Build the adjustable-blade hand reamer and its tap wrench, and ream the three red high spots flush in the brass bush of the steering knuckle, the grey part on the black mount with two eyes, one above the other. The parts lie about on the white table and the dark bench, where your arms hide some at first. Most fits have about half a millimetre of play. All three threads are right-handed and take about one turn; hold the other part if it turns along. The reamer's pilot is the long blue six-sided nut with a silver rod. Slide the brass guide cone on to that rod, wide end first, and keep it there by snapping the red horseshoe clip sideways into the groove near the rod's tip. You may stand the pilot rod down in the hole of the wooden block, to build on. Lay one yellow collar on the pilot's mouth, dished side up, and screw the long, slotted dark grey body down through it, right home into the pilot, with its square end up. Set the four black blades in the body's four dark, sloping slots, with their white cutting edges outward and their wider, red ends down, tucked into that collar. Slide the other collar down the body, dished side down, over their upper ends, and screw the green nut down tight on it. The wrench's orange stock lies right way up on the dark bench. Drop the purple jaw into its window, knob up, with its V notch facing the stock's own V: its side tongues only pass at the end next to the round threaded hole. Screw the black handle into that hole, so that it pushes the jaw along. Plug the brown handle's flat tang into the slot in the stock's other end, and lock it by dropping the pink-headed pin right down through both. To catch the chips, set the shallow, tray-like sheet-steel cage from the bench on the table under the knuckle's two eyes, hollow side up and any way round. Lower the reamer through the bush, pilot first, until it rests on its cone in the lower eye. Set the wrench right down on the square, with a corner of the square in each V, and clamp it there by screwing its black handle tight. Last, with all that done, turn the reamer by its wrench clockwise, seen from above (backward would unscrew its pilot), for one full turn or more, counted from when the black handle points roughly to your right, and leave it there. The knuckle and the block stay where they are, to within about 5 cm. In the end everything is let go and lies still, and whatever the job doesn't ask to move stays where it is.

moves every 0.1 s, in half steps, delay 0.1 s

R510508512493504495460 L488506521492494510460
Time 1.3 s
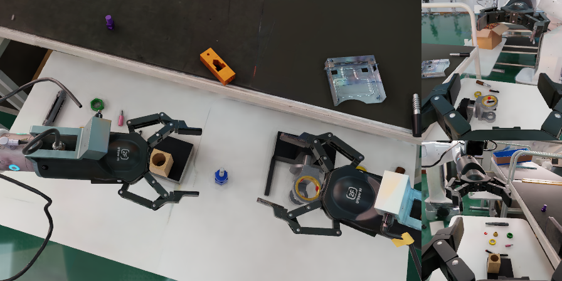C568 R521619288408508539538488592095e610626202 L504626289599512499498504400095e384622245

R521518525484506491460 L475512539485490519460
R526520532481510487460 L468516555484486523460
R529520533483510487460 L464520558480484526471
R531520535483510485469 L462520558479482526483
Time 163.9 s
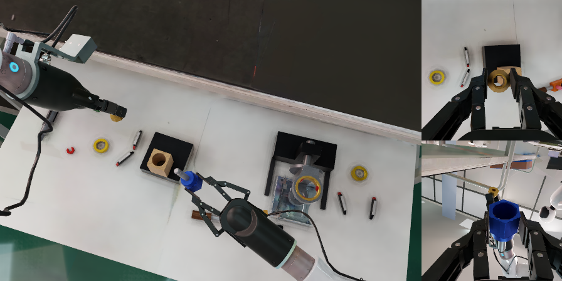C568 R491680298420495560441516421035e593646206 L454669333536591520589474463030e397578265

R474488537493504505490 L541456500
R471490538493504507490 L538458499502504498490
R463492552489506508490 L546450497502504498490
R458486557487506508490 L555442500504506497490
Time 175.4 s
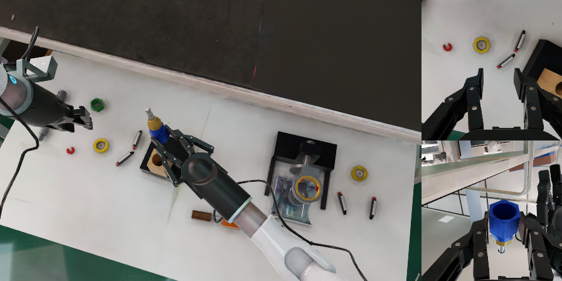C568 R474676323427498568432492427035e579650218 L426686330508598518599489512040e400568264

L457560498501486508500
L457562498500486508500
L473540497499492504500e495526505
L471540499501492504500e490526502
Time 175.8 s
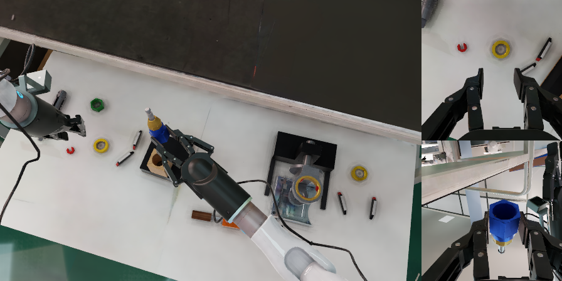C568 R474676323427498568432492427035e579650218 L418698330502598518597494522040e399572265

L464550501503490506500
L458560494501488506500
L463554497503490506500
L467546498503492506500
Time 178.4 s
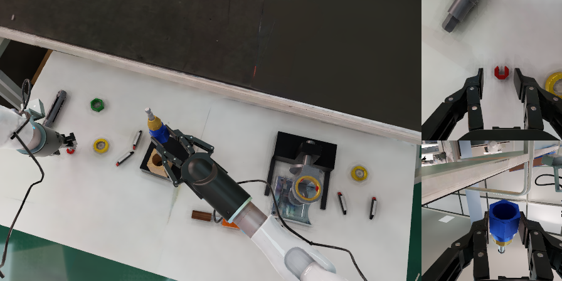C568 R474676323427498568432492427035e579650218 L399729332490597523592500538040e400591269

L503516504
L505510503
L507510503
L505512503
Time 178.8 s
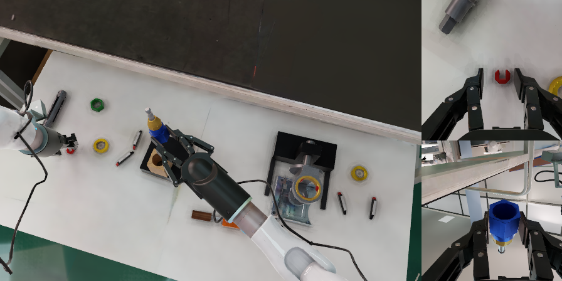C568 R474676323427498568432492427035e579650218 L399732333490597523592500538040e400593269

L504510501
L504504501
L506500501
L506500499
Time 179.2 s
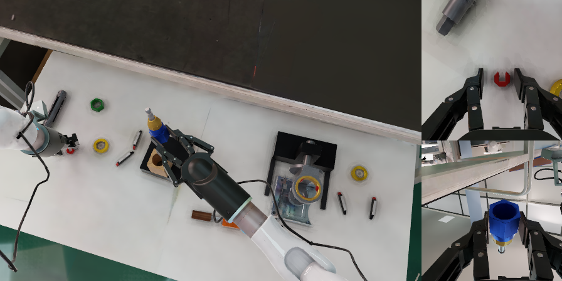C568 R474676323427498568432492427035e579650218 L399733333490597523592500538040e401594269

L506500499
hold
hold
hold
L500500500500500502460
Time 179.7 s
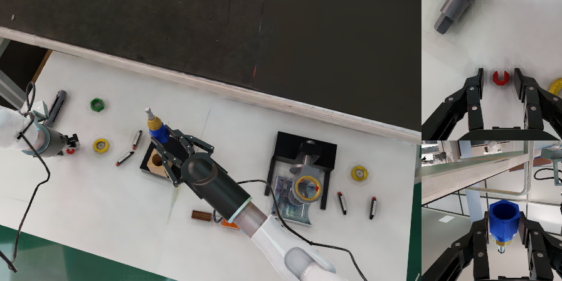C568 R474676323427498568432492427035e579650218 L399733333490597523593500538040e401594269

L500500500500500502460
L500500502500502500473
L500500500500500500480
L498502498500498500480
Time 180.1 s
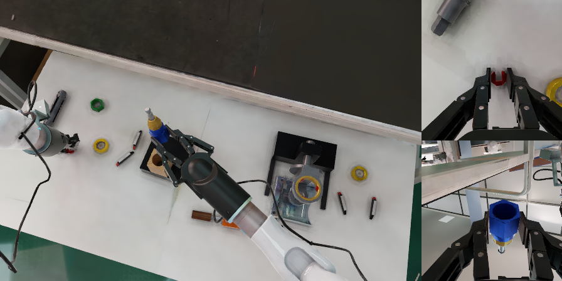C568 R474676323427498568432492427035e579650218 L400733334490597524593500538021e401594270

L497502496500500500480
hold
hold
hold
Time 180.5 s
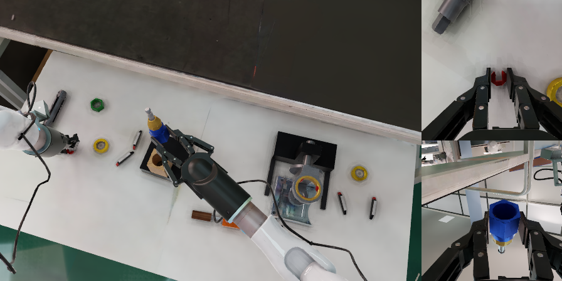C568 R474676323427498568432492427035e579650218 L400733333490597524593500538021e401594269

hold
R500500498502498498490 L502480500498502500490
R498502498503496495490 L506462499
R498502498505496493490 L526448497497508494490
R498500498505496495490 L539444489494514491490
R497500496503496495490 L541446488496512491490
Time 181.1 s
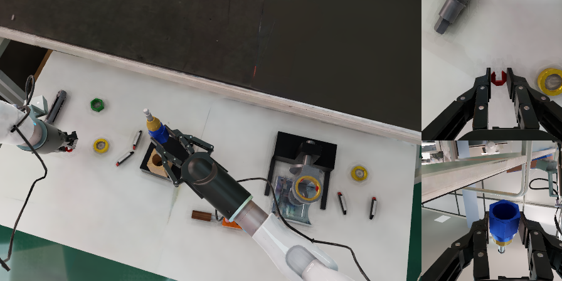C568 R473675323425498566434496425035e580649219 L402725332493597522594500533021e400589269

R497502496503498495490 L545448489496514491490
R495500497503496495490 L546448487496518489490
R497502496503496495490 L551444488495518487490
R500500498503498495490 L535464491497512493490
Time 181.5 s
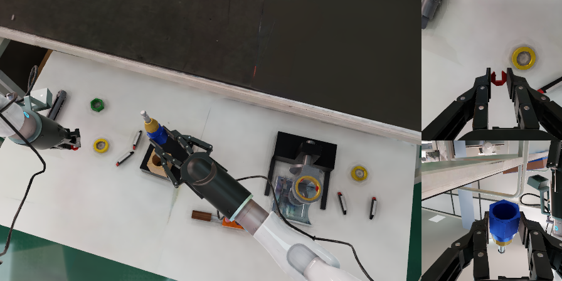C568 R473676322424499565435499424035e580648221 L412715330502598519598494521021e397583266

R498502498503498495490 L535462493500512492490
R495502497503496493490 L544452488500518490490
R498502498505496493490 L551444490500520488490
R500500498503496495490 L535462493500514492490
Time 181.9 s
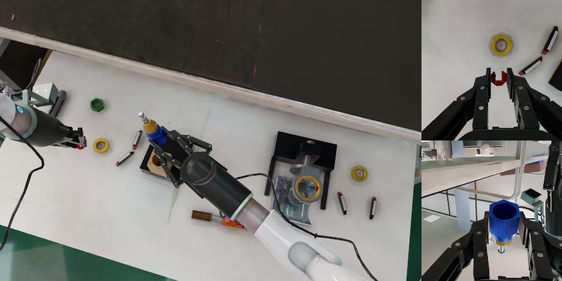C568 R472676322423500563437503423035e581647222 L420706327511598517599488509021e394580264

R498502498503496495490 L533462494502512491490
R497500496505496495490 L542452488502518489490
R498500498505496495490 L553442488502522487490
L533464492500514492490
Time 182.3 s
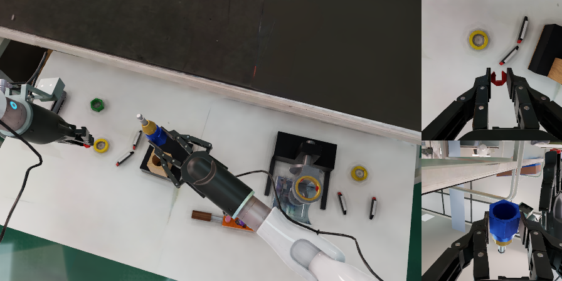C568 R472676321421501561439507421035e582646223 L428697325519597516598481496021e392577261

R498500498503496495490 L531464494502512491490
R495502495503496495490 L541454490506518489490
R497502496503496495490 L547450491506518487490
R497502496503496493490 L544452488506520489490
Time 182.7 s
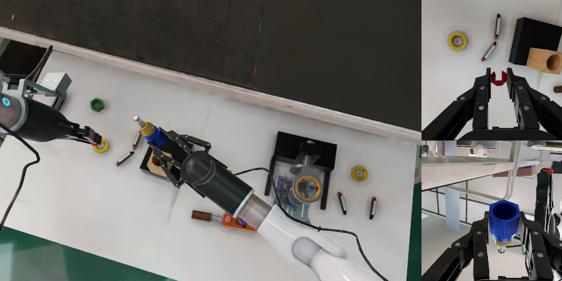C568 R471676321420502559441510420035e582644225 L436688323527595516596475484021e390575259

R498500498505496493490 L547446489508522488490
R498500498505496495490 L547446489508522488490
R498502498505496495490 L546448487508522486490
R495500497503496495490 L550446486510522486490e485508487
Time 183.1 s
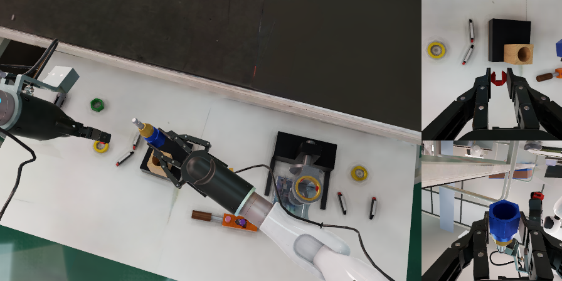C568 R471676321418503558443515419035e583643226 L445678321537591516589469468021e388574256

R495500497 L543450492510518488490
R498500498502498498490 L535460489510518490490
L531464490508516490490
R500502500502498498490 L531466492507514493490
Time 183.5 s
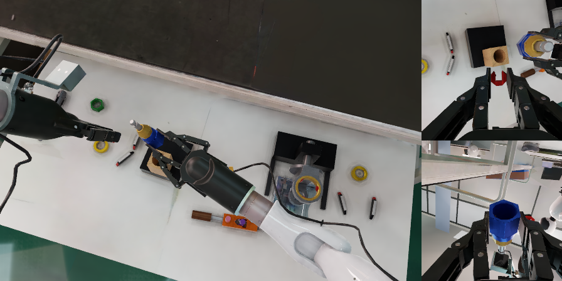C568 R470676320417504556445517418035e583642227 L453669318547587516581465453021e386575254

R500502498 L524472496505510493490
L520478496505508495490
L514484497503504495490
R500502500502498498490 L512486498504504497490
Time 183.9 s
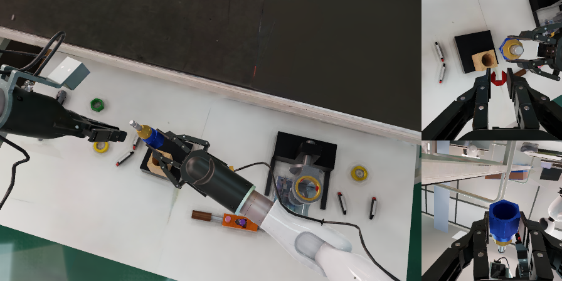C568 R470676320417504556446517418035e583642227 L457664317551585516577464447021e385575253

L512486498504504497490
R498498500 L512484498503506495490
R496498499 L512484500503506495490
R498500498502498498490 L512486498504504497490
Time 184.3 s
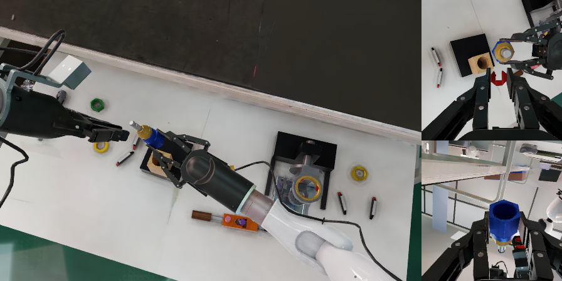C568 R470676320417505555446519418035e583641228 L459662317553583516574463443021e384575253

L509490496
L506492501
L503496504
L503496504
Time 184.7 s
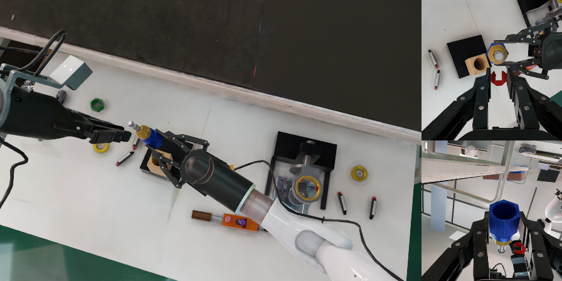C568 R470676320416505555447520417035e583641228 L461660316554583516573463442021e384575252

L503496504
L502496502
L500498502
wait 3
L503500504500500498490
L503498507
L505498507502500498490
L507498507
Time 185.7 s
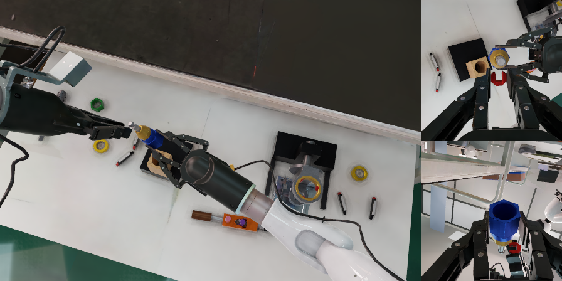C568 R470676320416505555447520417035e583641228 L461660318555582517573463442021e385575253

L507500505499502496490
L507500505
L504500501
hold
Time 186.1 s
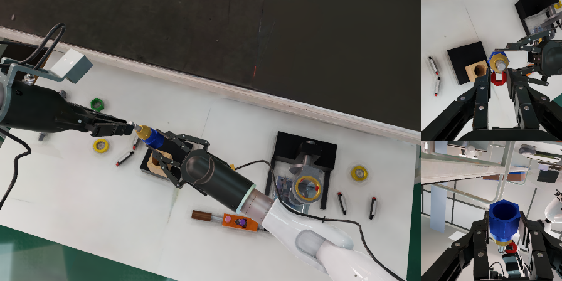C568 R470676320416505555447520417035e583641228 L462660319556581517572462442021e385576254

hold
hold
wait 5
L504502499502500498490
L506504501
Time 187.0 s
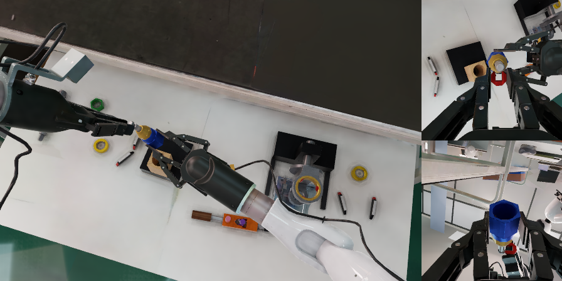C568 R470676320416505555447520417035e583641228 L462660319557581516571462441021e386576254

L504504501
L502502502
hold
L500500502
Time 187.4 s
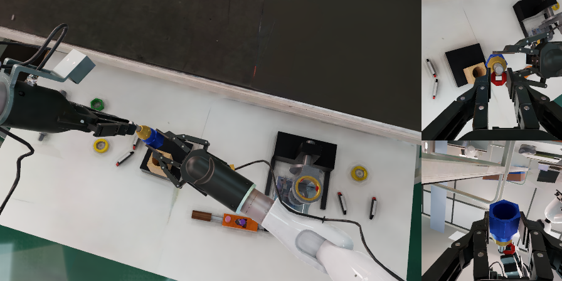C568 R470676320416505555447520417035e583641228 L463660319557580517571461441021e385576254

hold
L500498500
hold
hold
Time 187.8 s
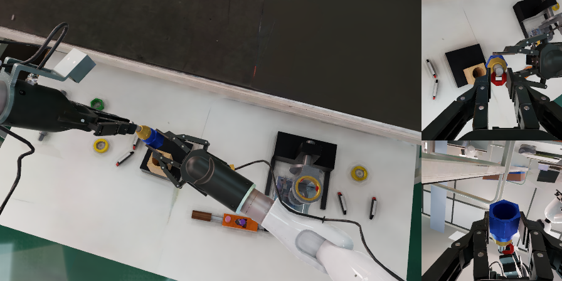C568 R470676320416505555447520417035e583641228 L463660319557580517571461441021e385576254

L498498500
L498496502
L500498502
hold
L503500504
L503502504
L503502504
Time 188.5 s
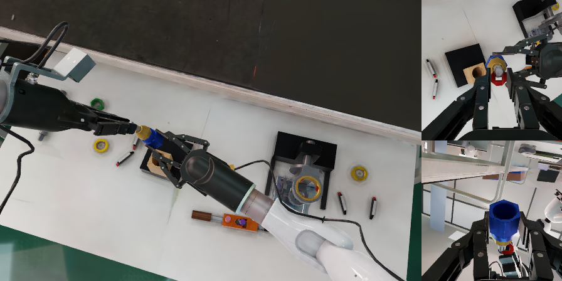C568 R470676320416505555447520417035e583641228 L463660320557580517571461441021e386576255

L501500504
hold
hold
hold
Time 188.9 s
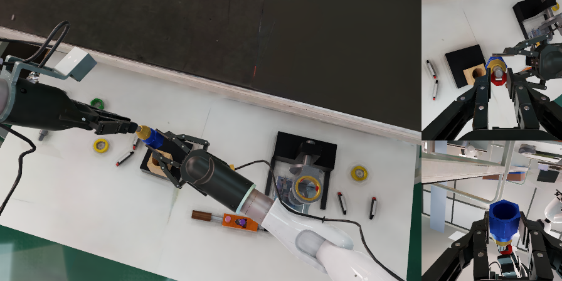C568 R470676320416505555447520417035e583641228 L464660320557580517571461441021e386576255

hold
L501500504
L503498506
L503498506502500498490
L503498507
L503496507
